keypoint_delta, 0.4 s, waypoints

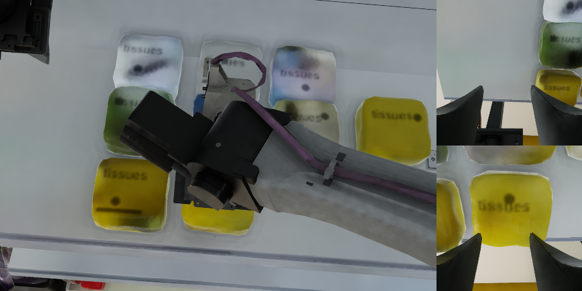R 21 605 193, 4 91 41, 100 0 -9, 55. L -219 477 325, -2 91 41, 100 4 -5, 55. Camera 705, 4 92 39, 100 -4 0

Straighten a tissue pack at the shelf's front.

R495481502485494505494501505 L492488493514494506505498510
